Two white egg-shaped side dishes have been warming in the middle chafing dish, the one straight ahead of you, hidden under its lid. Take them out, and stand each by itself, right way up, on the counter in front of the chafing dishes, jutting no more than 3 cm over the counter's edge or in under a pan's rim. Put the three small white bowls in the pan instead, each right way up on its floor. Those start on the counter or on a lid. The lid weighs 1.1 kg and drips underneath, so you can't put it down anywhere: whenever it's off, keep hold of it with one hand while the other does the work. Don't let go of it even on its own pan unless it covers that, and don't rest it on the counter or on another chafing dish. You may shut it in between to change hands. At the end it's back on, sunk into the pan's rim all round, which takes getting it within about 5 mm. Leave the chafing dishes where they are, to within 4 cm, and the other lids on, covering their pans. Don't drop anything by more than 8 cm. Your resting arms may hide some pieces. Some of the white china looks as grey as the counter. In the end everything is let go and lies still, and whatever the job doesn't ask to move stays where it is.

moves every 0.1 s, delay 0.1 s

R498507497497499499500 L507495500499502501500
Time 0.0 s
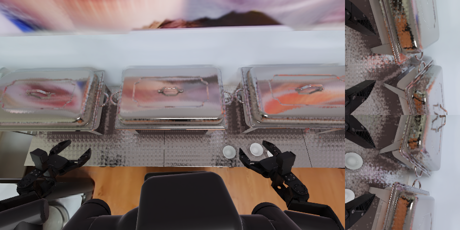C570 R582683282477558578596499529108e579638149 L390686283529559575594499465109e408640159

R497513495495497498500 L515490500499505502500
R493523491491494496494e535484505 L528480503499510503493
R491533487487493494494e545482511 L538475505497512504493
R488543481482491493488 L548470511497516506488
R486546481481490493491 L553468515497518507491
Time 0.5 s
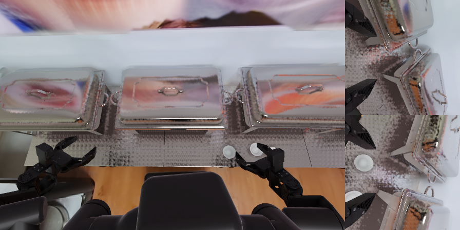C570 R579697276476574562593498538102e591635154 L406677285538564567586502449101e400637164

R487539486484490493490 L554467520497518507487
R489534489486491494494 L553467524498518507491
R492524494491494496495 L553469529498519507488
R494516498495496498500 L552470531498519508491
R497508499497498499500e511500511 L550472534498519508487
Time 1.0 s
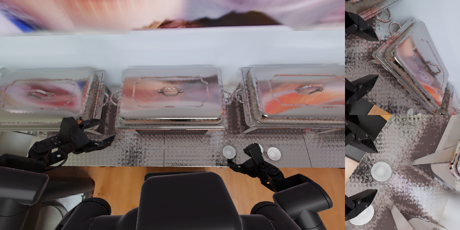C570 R574713270477588542587500549091e606638167 L434662297549573547565505424085e379625194

R499502501e508497507 L548475537497519507491
L547479539497518507488
L545483539496518508491
L545487539496518508487
L546491540496518508491
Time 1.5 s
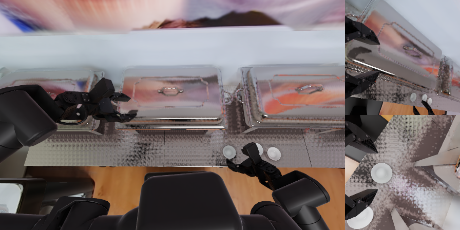C570 R574714270477588541587500550091e608638169 L460651316553581525534507406068e377590237

L547493539495518507487
Re504494501 L549492540496518507491e558471565
Re505493501 L543493536497515506489
L540495530497513505493
L527498521498509503494
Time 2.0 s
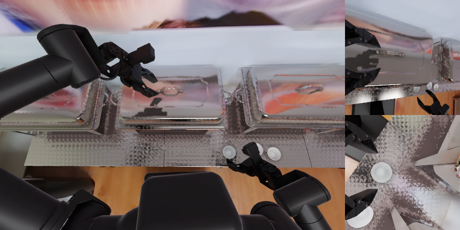C570 R574713270477588541587500550091e609637170 L482647334547588503504501400052e400571265

L519501514499506502500
L508501507
L504500502
hold
hold
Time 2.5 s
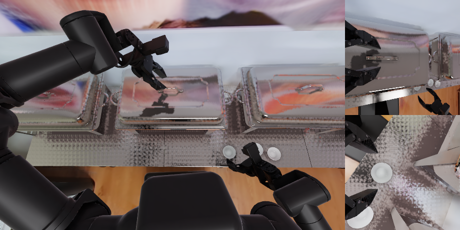C570 R574714270477588541587500550091e610637170 L487647337546589500499500400049e409571272

hold
R498507503 L505508500500500500491
R496515507 L510515500500500500491
R492524511 L515524498500501500482
R490529514 L518528498500502500486
R491525512500500501493 L515526496499501500488
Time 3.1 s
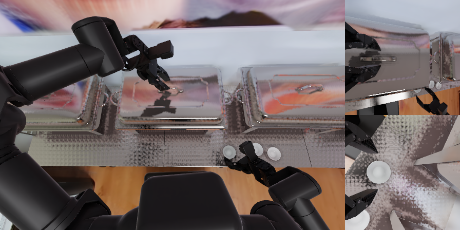C570 R572722274477589541587500549091e611640174 L492655337546589500498501400033e411573275

R493519510500500501493 L512520498499500499494
R496510506500500500465 L506511499500500499471
R497503503501500500468 L503505499500500500473
R499500501501500500476 L501501500500500500482
R499501500500500500491 L501500500500500500491
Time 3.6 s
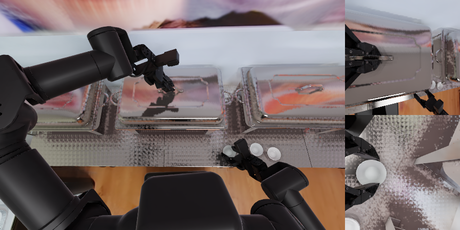C570 R571727277477588541587500549063e611644178 L495660337546589500498501400010e413576277

R499501500500500500491 L501500499500500500491
R500501500500500500491 L501500499500500500491
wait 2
R499492499 L501492499
R499483499 L501484499
R491466503500503500490 L493478500
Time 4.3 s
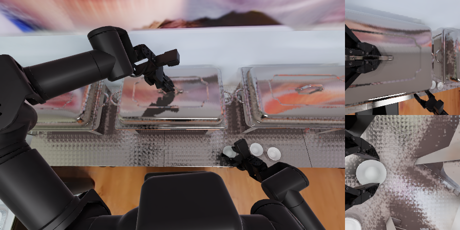C570 R570725276477588541587500549063e609646179 L495659336545589499498500400010e412575276

R485456504501507500490 L488474500
R478442513504509501490 L473472502502497499491
R478436514504510501490e511517548 L462471501502496499491
R482426515503511499490e550475559 L451468499501495499491
R481412513501513499490e568447568 L446466498501495499491
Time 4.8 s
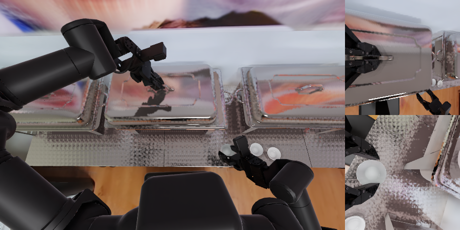C570 R561708277480588544592501539063e609650188 L480649334545589500502499400010e403572268

R481403516499516498490e576426585 L443467497502495499491
R483402515495519497490e573405600 L443468496503495499491
R481414519492520496490e564340622 L442471495502495499491
R479430525491520493490e519260634 L442473495502495499491
R468445533493519492490e471268636 L441477494502495499491
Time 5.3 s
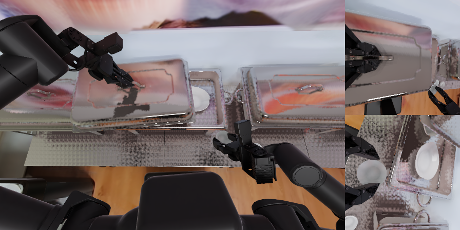C570 R549676288481585548597507525063e624619217 L449637330545589504510499401010e387573251

R461453543496521491490e431302627 L441479492502496499491e474519469
R456462549499519491490e411353611 L440483492502495499491e476523471
R446472546501515493490e409408594 L440485493502495498491
R451484532502507496490e433461564 L439487493502495498491
R467495514501501499490 L439489493502494498491
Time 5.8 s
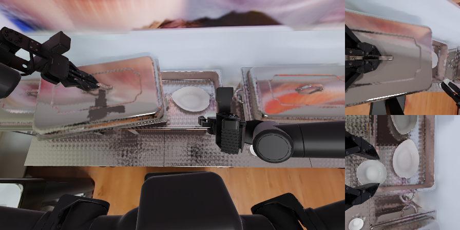C570 R531661305500588548600500500063e609568254 L418632325544589507517499401010e376583238

R489500504 L439490493502494499491
R496500501 L438491493502495499491
R499500500e506514505 L438491493501495499491
Re508517505 L438492493501495499491
R498501499 L438492494502495499491
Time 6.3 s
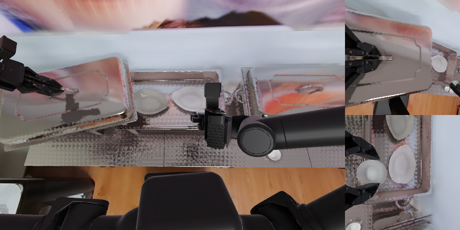C570 R529661307501588547600500499063e603568261 L387630320544589511525499403010e372590231

R498500499 L438492494502494499491
L447493495501495499491
Re505512503 L455494496500496500491
Re506514504 L469495498
L477496499501497499491
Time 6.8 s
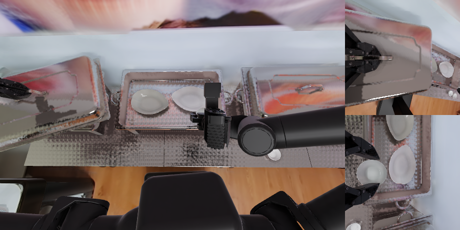C570 R528661306500588547600500499063e604571262 L361628317543589514531500405010e373590233

L490496500
L497496501
L502494501
L502494501
L501495501e501494500
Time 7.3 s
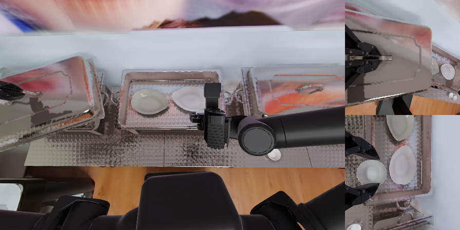C570 R528661306500588547600500499063e605573262 L359628317543589515532500405010e374589235

L501498501e501495500
hold
hold
hold
hold
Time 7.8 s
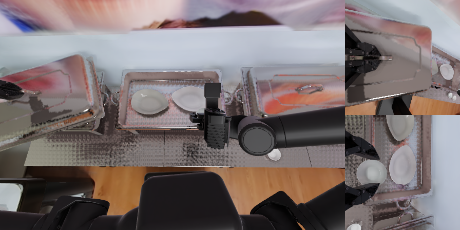C570 R528661306500588547600500499063e605573262 L359628317544589516533500405010e374588234

hold
hold
hold
R494505503
R488510507
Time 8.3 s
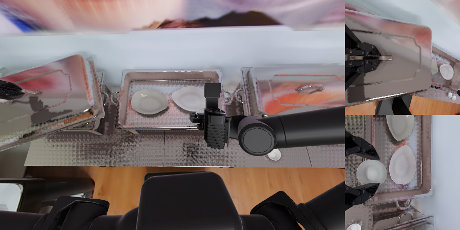C570 R528661307500588547600500499063e602574265 L359628317544589516532501405010e374588234

R476520513
R469527518
R462536519e458524538
R458540520e455532537
R461543511
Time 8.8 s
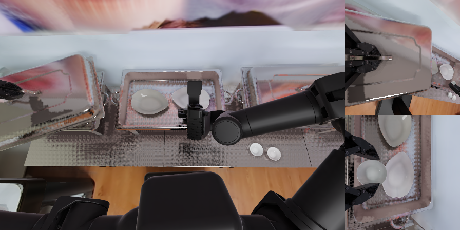C570 R512675317501588548600500499063e588580277 L359628317544589516532501405010e374588234

R464540505
R477537500
R489534498
R497528498
R499522498e497520504
